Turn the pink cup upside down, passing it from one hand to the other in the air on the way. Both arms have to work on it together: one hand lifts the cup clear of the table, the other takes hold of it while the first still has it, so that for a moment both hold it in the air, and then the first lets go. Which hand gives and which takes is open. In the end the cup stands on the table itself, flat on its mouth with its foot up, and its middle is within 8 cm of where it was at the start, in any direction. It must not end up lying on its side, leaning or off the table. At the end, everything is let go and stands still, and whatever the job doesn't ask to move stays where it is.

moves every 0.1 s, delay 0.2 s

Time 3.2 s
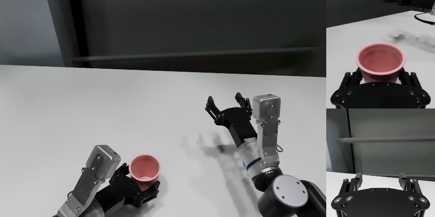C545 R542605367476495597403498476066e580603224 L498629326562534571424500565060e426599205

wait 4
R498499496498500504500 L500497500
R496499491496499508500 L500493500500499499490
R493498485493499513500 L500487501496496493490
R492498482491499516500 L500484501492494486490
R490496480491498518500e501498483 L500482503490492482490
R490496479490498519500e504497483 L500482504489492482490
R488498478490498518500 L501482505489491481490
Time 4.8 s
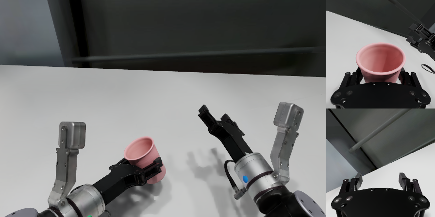C545 R533603350470508595423440481066e575602210 L498616329561526575426553541060e443602200

R485499482490498519500 L501486511490491481490e521502504
R487501483489498519500e501497489 L501487512490491481490e516501506
R487500484490498520500e507497492 L502490512489492481490
R485500484490498519500 L502490512489492481490
R485502484489498519500 L502490514489491481490e523499509
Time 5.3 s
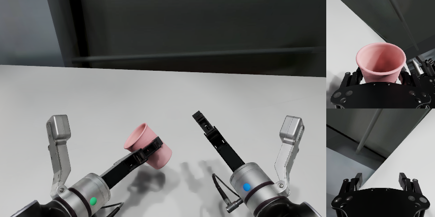C545 R525602341461514591453412494066e575600204 L500610334557522580447584514060e458603202

R485501485490498519500e503497493 L502491515489491480490e517500510
R486502486490499519500e510497495 L504493515489493481490
R483503486490498518500 L503494517489492481490
R484502488491498516500 L501495511491492484490e499501505
R487502490492499515500e506499498 L502498503492494486490e494501499
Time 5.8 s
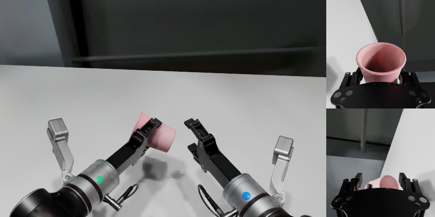C545 R517603333453516587487401511066e576599201 L500606342551520584480597489060e469603206

R491501493494499511500e515499502 L501501499494496490490
R493502495496498506500 L501501499496498494490
R496501498498499503500 L500500500498499497490e492501499
Le489502500
hold
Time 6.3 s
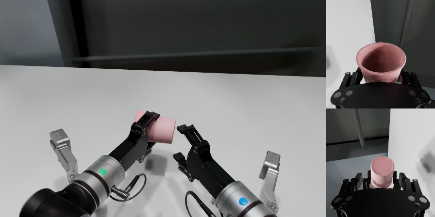C545 R513603330449516584504402520066e577599200 L500606343548520585497598479060e469603206

hold
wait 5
R496502507500501500500
R493505513500502501500
R491504518e503507523
R490503519e508507527
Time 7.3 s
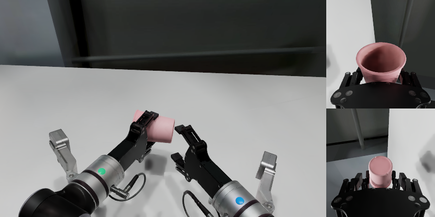C545 R512604332449516585504402521066e576599201 L501606343548520585496598479060e466604206

R490501517
R492501515
R495500511e506503517
R497500508e511502515
R499500504501500499467
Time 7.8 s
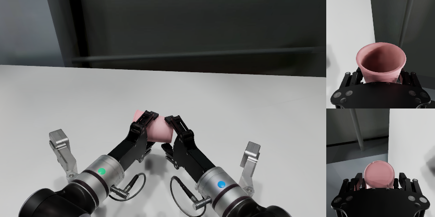C545 R507606339450515585505402521066e576602210 L501606343548520585496598479060e466604206

R500499502501500499467
R501500501501500499478
R502500501500500499479
R502500501500500499479
hold
hold
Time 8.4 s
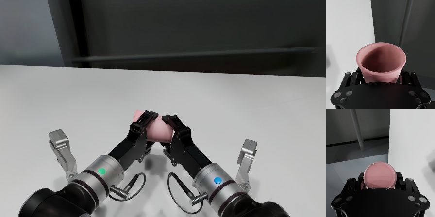C545 R506606341450515585505402521055e578602214 L500606343548520585496598479060e466604206

hold
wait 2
L500500499500500500514
L500500499500500500507
L500500500500500500506
R498499500
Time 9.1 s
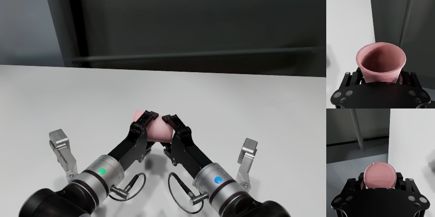C545 R507606341450516585504402521055e578602214 L501605342548520585496598479064e466604206

R498499500
R498499499
hold
L497498494
L493497488
L486496477e473498478
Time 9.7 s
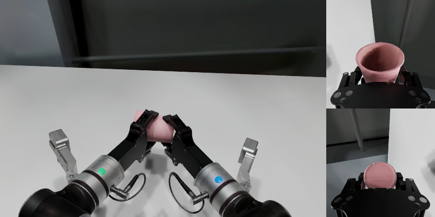C545 R507606341450516585504402521055e579602214 L500605342548520585496598479065e465603205

Re508499504 L482495470e463495471
R498500498502498497490e514499507 L473496468
R497499497504495492490 L463496470
R494498494505493488490 L453497478e460488475
R493498493506491484490 L452499483e458488481
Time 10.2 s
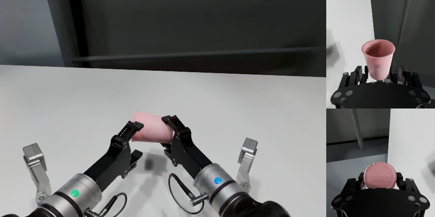C545 R506606340449516584501402519055e582602216 L491602330549519585497598480065e454601195

R492499492507490482490 L458501488
R492499492508489481490 L464501492
R491500491508488480490 L474500496
R493500493508488480490 L481501498
R493501494508489481490 L491501499
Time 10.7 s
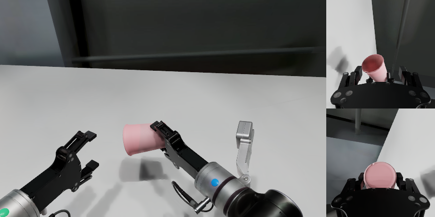C545 R502607336441523577469405505055e591600222 L472601323549520585497598479065e441597187

R494502494508489481490 L496501499
R494503493508488480490
R496503495509489480490
R496504496509489480490
R496505496508489480490
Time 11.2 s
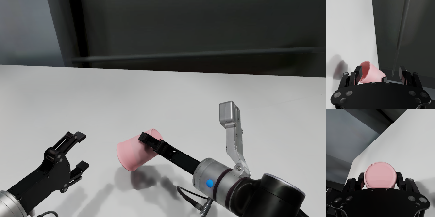C545 R499608333436535568439423482055e598597232 L468601323548520585496598479065e439596187

R496505497508489481490
R497506497508489481490
R498508498508489480490
R499508498508489480490
R499509499508489480490
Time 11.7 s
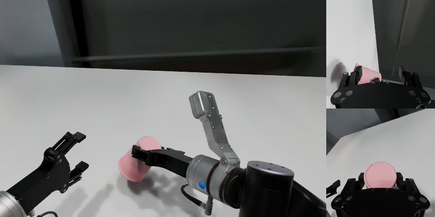C545 R497612330438548562422453459055e602593243 L468601323548520585496598479065e439596186

R500511500508489480490
R501510501507490482490
R502510501507491483490
R502509501506493486490
R501508501504494489490
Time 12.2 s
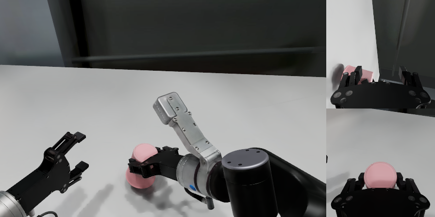C545 R496617329446561557423490438055e602589255 L468601323548520585496598479065e439596186

R501509501502497494490
R500510501
R500510500
R501509500
R501506500
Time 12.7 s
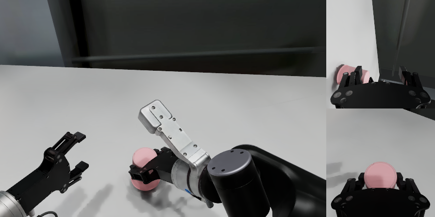C545 R496621329449564557425500433055e602587258 L468601323548520585496598479065e439596186

R502505500
R502503500
R502503500
R502503501
R502503501
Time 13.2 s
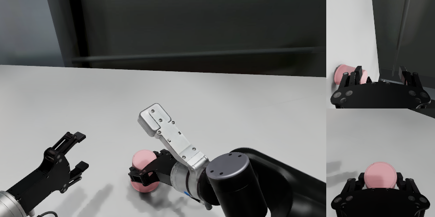C545 R496622329449564557426500433055e602587258 L468601323548520585496598479065e439596186

R502501500
hold
hold
hold
hold
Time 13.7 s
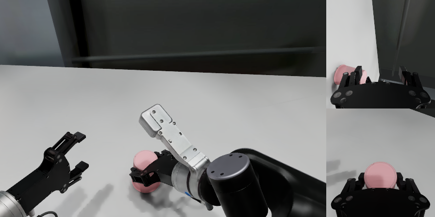C545 R496623329449564557425500433055e602587258 L468601323548520585496598479065e439596186

R500500500500500500514
R500500500500500500512
R500500500500500500510
hold
hold
hold
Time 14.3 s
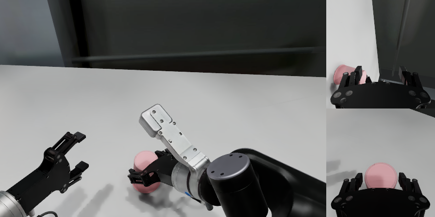C545 R496623329449564557425500433065e603587258 L468601323548520585496598479065e439596186

hold
R502493497501500502500
R505486495503500503500
R508473492507500506500
R510463491510500508500
R518466498510499509500
R524472507510499509500
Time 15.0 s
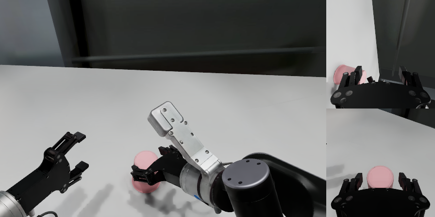C545 R499613327444555563425500434065e609584254 L468601323548520585496598479065e439596186

R531483517509501507500
R531490520506501505500
R525497517504501502500
R517499513
R507500506
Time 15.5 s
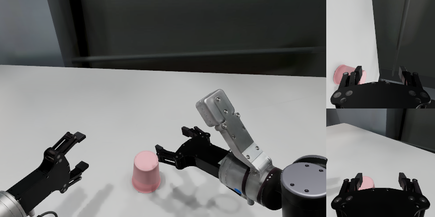C545 R511603333438539568426500433065e621576248 L468601323548520585496598479065e439596186

R504500503
hold
hold
hold
hold
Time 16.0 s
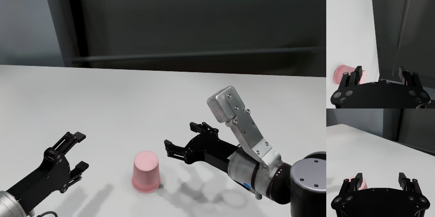C545 R514603335439538569425500434065e623574247 L468601323548520585496598479065e439596186

hold
hold
hold
hold
hold
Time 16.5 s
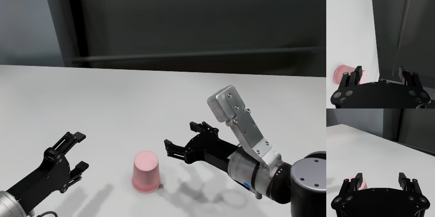C545 R514603335439538569425500433065e623574247 L468601323548520585496598479065e439596186

hold
hold
hold
hold
hold
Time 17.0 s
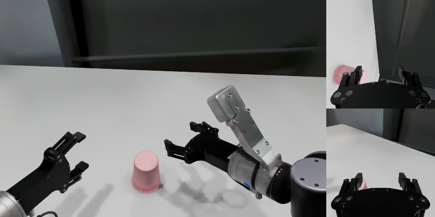C545 R514603335439538569425500433065e623574247 L468601323548520585496598479065e439596186

done
